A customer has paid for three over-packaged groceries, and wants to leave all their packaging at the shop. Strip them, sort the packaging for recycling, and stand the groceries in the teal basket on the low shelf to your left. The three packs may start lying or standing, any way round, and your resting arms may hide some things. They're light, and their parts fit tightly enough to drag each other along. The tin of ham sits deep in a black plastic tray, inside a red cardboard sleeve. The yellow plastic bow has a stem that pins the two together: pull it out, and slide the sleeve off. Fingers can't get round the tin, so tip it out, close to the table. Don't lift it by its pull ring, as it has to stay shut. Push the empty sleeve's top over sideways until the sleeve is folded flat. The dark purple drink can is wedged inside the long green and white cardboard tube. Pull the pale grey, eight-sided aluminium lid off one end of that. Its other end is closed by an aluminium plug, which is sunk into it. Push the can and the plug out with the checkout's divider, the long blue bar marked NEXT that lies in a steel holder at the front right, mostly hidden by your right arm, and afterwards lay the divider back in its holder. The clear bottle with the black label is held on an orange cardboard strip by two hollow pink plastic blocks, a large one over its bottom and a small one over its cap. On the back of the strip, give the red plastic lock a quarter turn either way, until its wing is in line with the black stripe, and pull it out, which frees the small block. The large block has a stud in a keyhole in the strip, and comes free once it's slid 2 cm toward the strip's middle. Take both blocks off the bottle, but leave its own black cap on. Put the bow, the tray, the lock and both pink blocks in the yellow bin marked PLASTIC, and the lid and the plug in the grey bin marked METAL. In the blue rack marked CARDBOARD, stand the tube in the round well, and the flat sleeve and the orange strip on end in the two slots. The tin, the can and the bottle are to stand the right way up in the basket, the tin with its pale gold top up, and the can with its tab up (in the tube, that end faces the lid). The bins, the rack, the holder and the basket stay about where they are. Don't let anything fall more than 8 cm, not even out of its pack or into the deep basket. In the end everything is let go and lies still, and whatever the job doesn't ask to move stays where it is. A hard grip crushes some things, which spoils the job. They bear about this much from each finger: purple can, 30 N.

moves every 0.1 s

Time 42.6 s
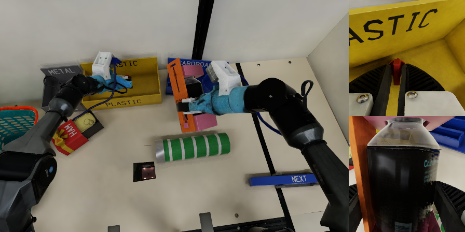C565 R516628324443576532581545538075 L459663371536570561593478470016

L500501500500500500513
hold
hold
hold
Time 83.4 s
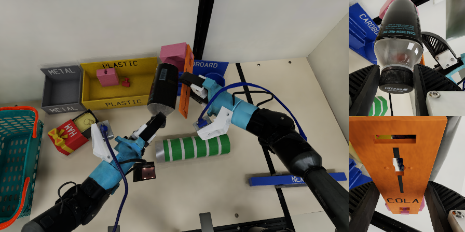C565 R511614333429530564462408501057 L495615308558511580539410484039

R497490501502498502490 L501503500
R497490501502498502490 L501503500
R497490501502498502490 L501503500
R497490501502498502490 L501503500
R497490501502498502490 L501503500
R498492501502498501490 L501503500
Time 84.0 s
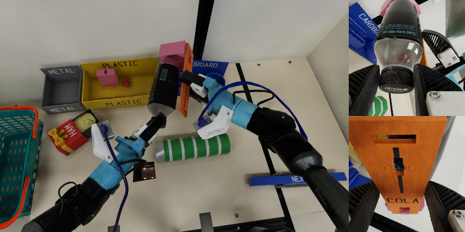C565 R510612333428529563463407500057 L495615308559511580539410484039

R499495501 L500503500
L500503500
L500502500
L500503500
L500503500
L500503500
L500502500
L500503500
L500502500
L500502500
L500503500
L500503500
L500502500
L500503500
L500502500
L500502500
L500503500
L489513506494496501490
L477524512489493502490
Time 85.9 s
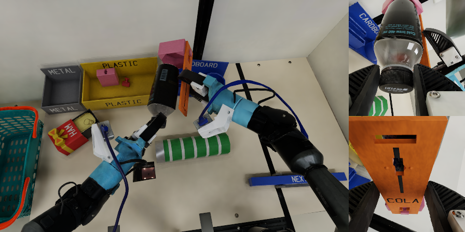C565 R510611333428528563463407499056 L494616308558512581540410485039

L456530524484486500490
L438531534480479497490
L428516541482475492490
L426501543485474489490
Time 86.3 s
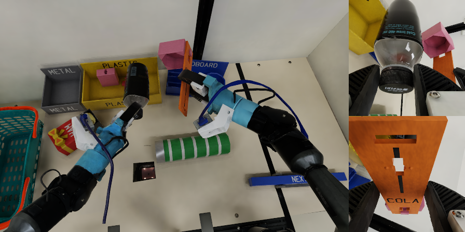C565 R510611333428528563463407499056 L475622319539525588538408510039

L425488541489475487490
L425481538492476487490
L423481533492477487490
L421482528492477487490
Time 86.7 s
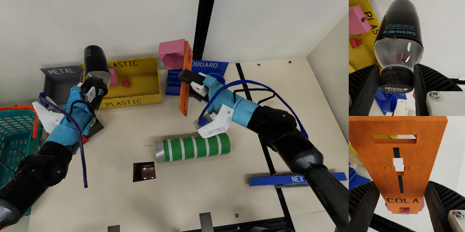C565 R510611333428528563463407499056 L450615333517528594520405525039

L417479524494477485490
L413475521497476485490
L414493510490477484490
L417514501482478482490
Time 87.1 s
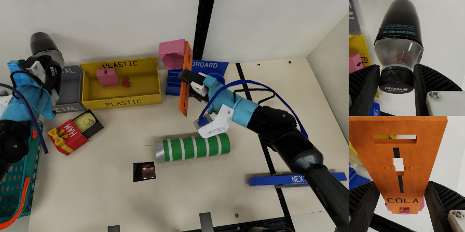C565 R510611333428528563463407499056 L421606339496531595497405531039

L419525491479479479490
L418526486480477477490
L419517478484477477490
L420509473487476477490
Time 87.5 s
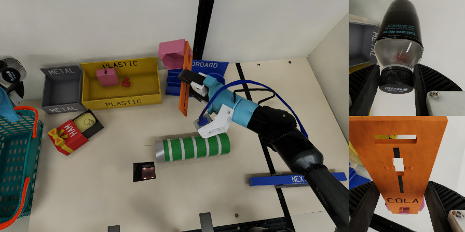C565 R510611333428528563463407499056 L393609335481550585466416542039

L425504465490475475490
L428503460491475473490
L439516459491476470490
L449530461490477467490
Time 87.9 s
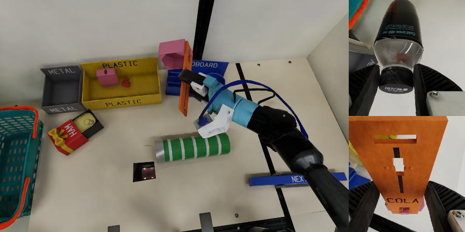C565 R510611333428528563463407499056 L368608323473562574434432533039

L468551469488480463490
L482564477487483460490
L498575485487486458490
L506580489488488457490
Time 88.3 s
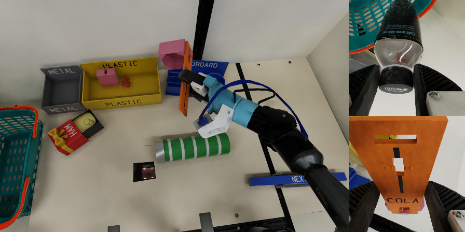C565 R510611333428528563463407499056 L360627315488579560408468523039

L512578493490491464490
L515574497493493470490
L512568498496496481490
L509566498498498489490
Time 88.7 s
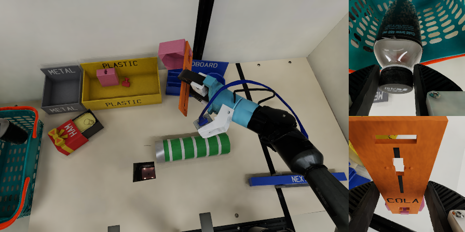C565 R510611333428528563463407499056 L363650315506584554402495518039

L505556498499499494490
L503548498499499496490
L503537498499499497490
L504530497499499497490
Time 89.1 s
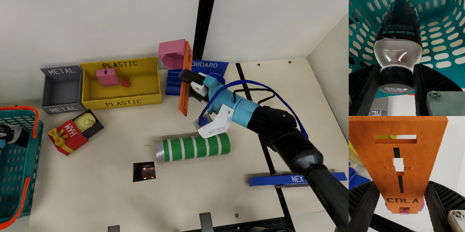C565 R510611333428528563463407499056 L362663315506584554402496518039

L505527497499499496490
L506526497499499495490
L507520497499500495490
L507514496499500495490
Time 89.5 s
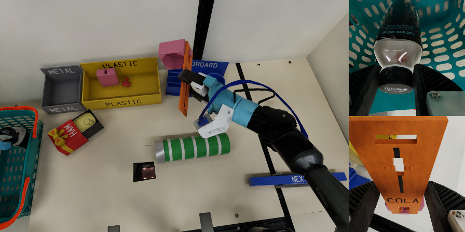C565 R510611333428528563463407499056 L362669315507584554402496518039

L507509496499499496490
L507507496499499496490
L506507495499499496490
L507506496499499495490
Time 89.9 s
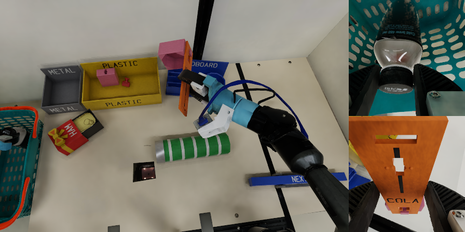C565 R510611333428528563463407499056 L362669315506584554402496518039

L507506496499499495490
L507506496499499495490
L507506496499499495490
L507506496499499495490
L507506496499499495490
L507506496499500496490
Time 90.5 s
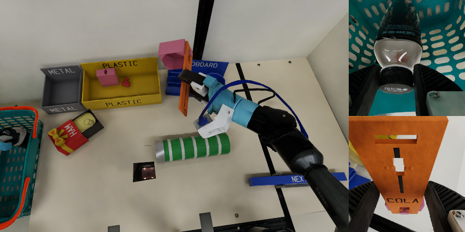C565 R510611333428528563463407499056 L362670315507584555402497517039

L505504497499500497490
L505504498
L506504498
L506504498
L505504497
L505504497
L505504498
L505504498
L506504498
L506504498
L505504498
L505504497
L505504497
L506504497496501497490
L506505497494501497490
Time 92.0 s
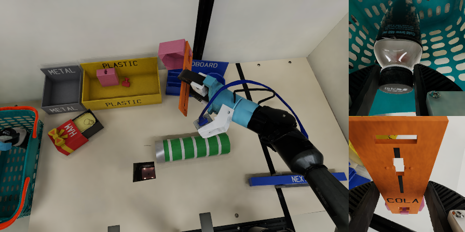C565 R510611333428528563463407499056 L362670315507584554401498516039

L505505497492501497490
L505505497490501497490
L506505498491501497490
L505505498492501497490
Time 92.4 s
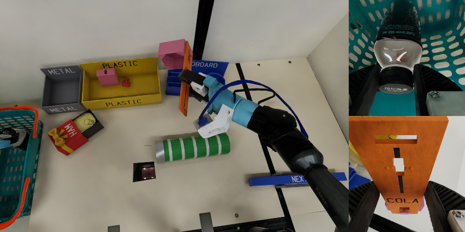C565 R510611333428528563463407499056 L362670315508587548401500516039

L505506497494501498524
L505506496495502498524
L506506496496502498519
L505503498498502499500
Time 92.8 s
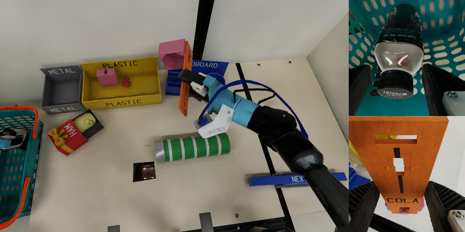C565 R510611333428528563463407499056 L363671314510589544401503516061

L503501500
L503501500
L503500500
L501486493
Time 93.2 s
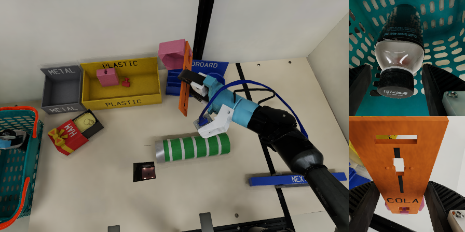C565 R510611333428528563463407499056 L363671314510589544401503516061

L500472486
R494500496497500504490 L503453489501505503500
R488499492494499508490 L506440495503508507500
R482499486489499513490 L522436513508517513506
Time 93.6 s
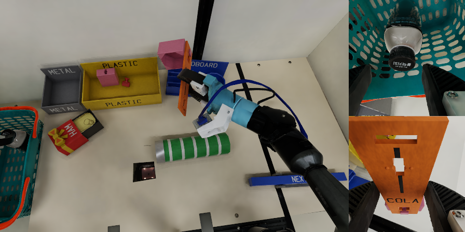C565 R509610333427527563467406501056 L364657312509588546402499521062

R477500481486498516490 L537436529511525516506
R476501479485498517490 L555441536512531518508
R477500479485498517490 L564445536512533518506
R479499479485499516490 L571450529511533517508
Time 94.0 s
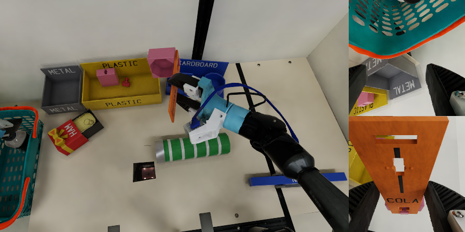C565 R502611328422523558483403516056 L381639322510583554416478550072

R480498479485499516490 L574453523511533516506
R481497479485499515490 L577456516511533516509
R482496478485498515490 L578458510511534515506
R483495478485498515490 L581462502511534515508
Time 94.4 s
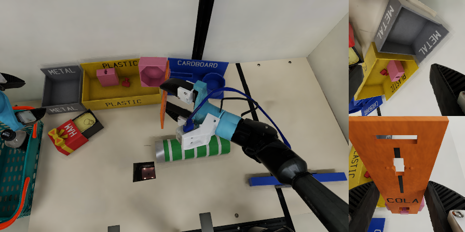C565 R496611322418520554498405532056 L406625329518578560445458572082

R483496477485498516490 L582465496510534515506
R483496477484498516490 L583468488510534514508
R484495477484498516490 L582471483510535514506
R485495477483498515490 L579475475510535514500
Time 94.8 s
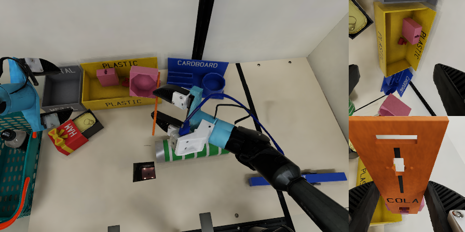C565 R490610316415515550512413548056 L434615326531574559482443580091

R486495477483498515490 L577477471511536514500
R487495478483498514490 L569482470510532513500
R488496479484498514490 L560486471510529512500
R490496481487498512490 L545494479508522509500
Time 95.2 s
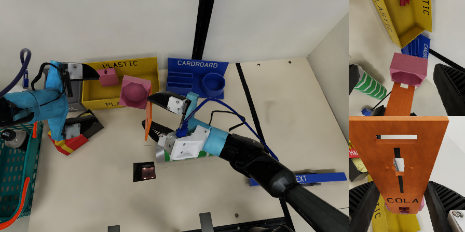C565 R486610311412512547523425562056 L457609317543572554517434574091

R492495482489498511490 L534500487506516507500
R495495487493499507490 L518501494504509504500
R498496491496499505490 L507499499503504503500
R499497493499499503490 L501498501502501502500
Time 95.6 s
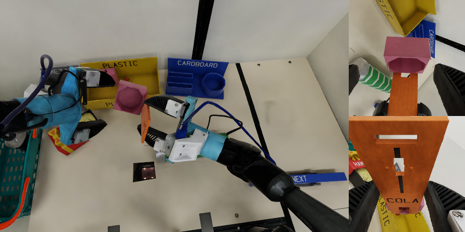C565 R484609308411509546528432568056 L463610314546572551527434570091

R500498494 L500498501
R500498494 L500497501
R500498494 L500497502
R499498494 L500497501
R499498494 L500497501
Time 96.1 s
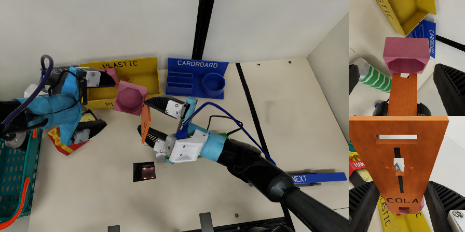C565 R484609308411509545528433568056 L463610314546573551527434570091

R500498495 L500497501
R500498496 L500497501
R500497496 L500497501
R500497496 L500497502
R500498497 L500497502
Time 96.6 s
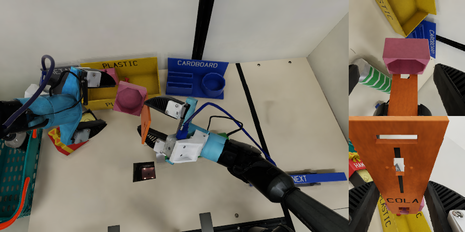C565 R484609308411509545528433568056 L463610315546573551528434569091

R499498497 L500497501
R499498496 L500497501
R499498496 L500497501
R500498497 L500497501
R500498497 L500497501
R500498497 L500497501
R499498496 L500497501
R499498496 L500498500
R500499497
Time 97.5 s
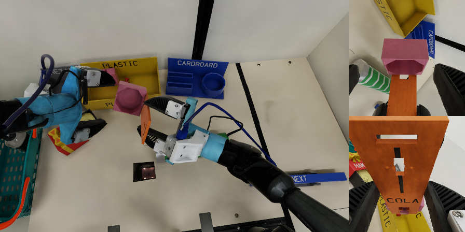C565 R484609307411508545528433568056 L463609315545572552528433569091

R500499497
R500499497
R500499498
R500499498
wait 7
L504505507501501500500
L508510513
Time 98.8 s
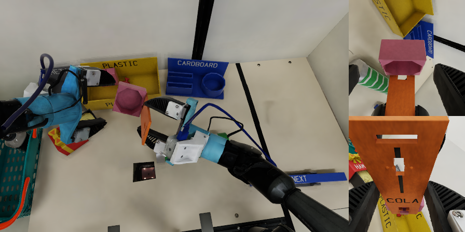C565 R484609307411508545528433568056 L463609316545572553528432568091

L511516518501502501500
L513522520
L514523520501502500500
L514522519
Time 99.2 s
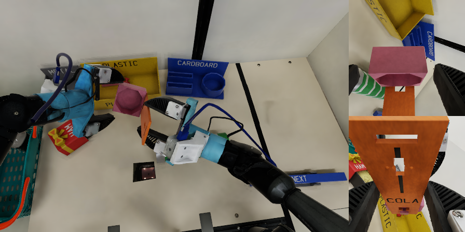C565 R484609307411508545528433568056 L467615321546571553530431566091

L513520516
L512520513500501500500
L508515508
L505510505
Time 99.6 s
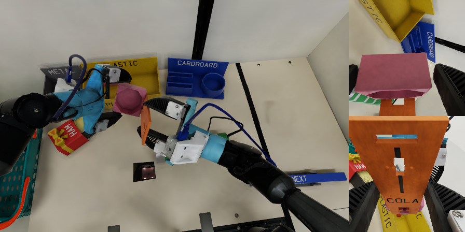C565 R484609307411508545528433568056 L470619325546571554531431565091

L502506502499500500460
L502505501499500500460
L502505501499500500460
L502505501499500500460
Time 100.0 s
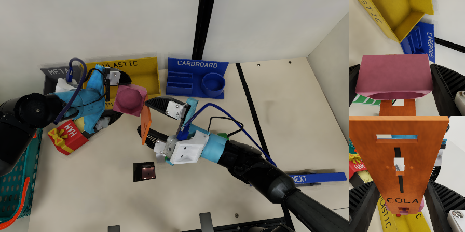C565 R484609307411508545529433568056 L470619325546571554530430565077

L502505501499500500460
L502505501499501500460
L500499496
L499493491
L497488487
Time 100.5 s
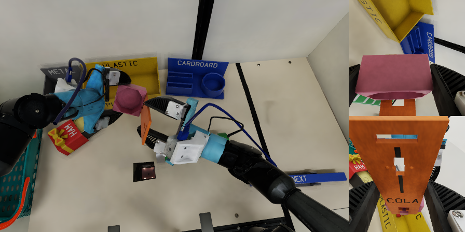C565 R484608307411507545529433568056 L470619325545570554530430565077

L496484483
R500504502 L498483480
R501506503 L499481480
R502507505498502498490 L500480480
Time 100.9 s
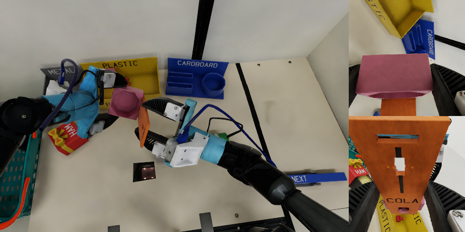C565 R483607305410505543528432568056 L469614319546571553531431566077

R503507506498502497490 L501479480
R502507505498502498490 L498484487
R503509507498503497490 L497487491
R504510509497503497490 L494492498
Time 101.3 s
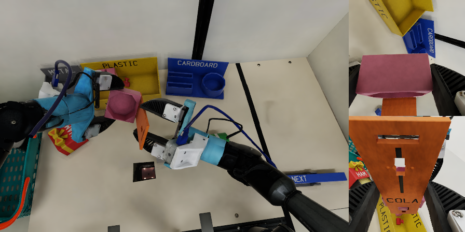C565 R483606304409504541528432568056 L467612317544572553531432566077

R505511510497504497490 L491495504
R505511510497504497490 L493495504
R505511510497504497490 L492495506
R504509509498503497490 L491497507
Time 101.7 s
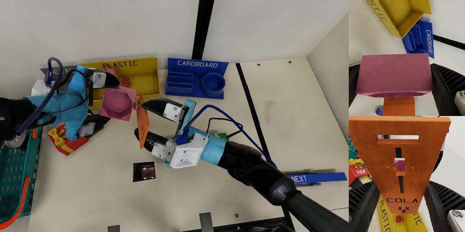C565 R483606304410505542528432568056 L464610318545571554532431565077

R503508508498503498490 L490498507
R503507507498503498490 L492499506
R503507506498502498490 L494499505
R503507506498502499490 L494499504
